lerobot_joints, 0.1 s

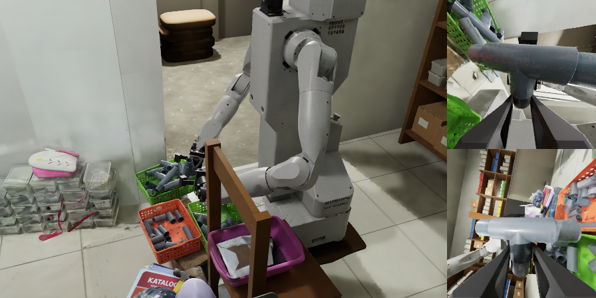R joints -1 -32 43 80 -90 -23 43, 434 -11 259, 38 92 9, 19 1 -98, 38. L joints 25 40 -68 -79 87 40 43, 408 9 256, -14 -97 -19, -18 -16 97, 29. Torso joints -533. Base. Camera 790 1456 1411, -27 -78 -56, -95 32 0
{"right_j1.pos": -1.5, "right_j2.pos": -31.6, "right_j3.pos": 43.1, "right_j4.pos": 79.8, "right_j5.pos": -89.8, "right_j6.pos": -23.1, "right_j7.pos": 43.0, "right_grip.pos": 42, "left_j1.pos": 25.3, "left_j2.pos": 40.5, "left_j3.pos": -68.4, "left_j4.pos": -79.0, "left_j5.pos": 87.4, "left_j6.pos": 39.9, "left_j7.pos": 43.3, "left_grip.pos": 33, "t1.pos": -533.3, "forward.pos": 0.0, "left.pos": 0.0, "turn_left.pos": 0.0}

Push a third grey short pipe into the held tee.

{"right_j1.pos": -1.9, "right_j2.pos": -31.7, "right_j3.pos": 43.4, "right_j4.pos": 79.2, "right_j5.pos": -89.4, "right_j6.pos": -23.6, "right_j7.pos": 43.5, "right_grip.pos": 0, "left_j1.pos": 28.0, "left_j2.pos": 40.4, "left_j3.pos": -71.5, "left_j4.pos": -78.0, "left_j5.pos": 89.1, "left_j6.pos": 38.2, "left_j7.pos": 43.1, "left_grip.pos": 0, "t1.pos": -533.4, "forward.pos": -0.1, "left.pos": -0.1, "turn_left.pos": 0.0}
